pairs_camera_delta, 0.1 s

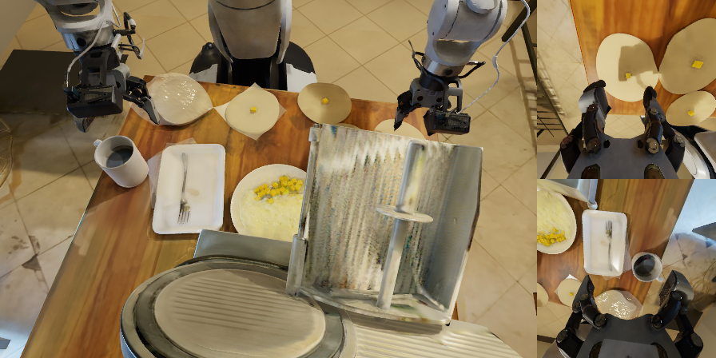R -268 -93 594, 7 81 58, -99 13 -6, 119. L 331 -122 737, -3 65 76, -100 -8 3, 59. Camera 664, 0 -45 -89

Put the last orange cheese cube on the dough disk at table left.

R: rotation rx=+0.0 ry=+0.1 rz=+0.0 grip=+1 | L: position x=+22 y=-30 z=-39 rotation rx=-0.4 ry=+0.6 rz=+0.2 grip=+41
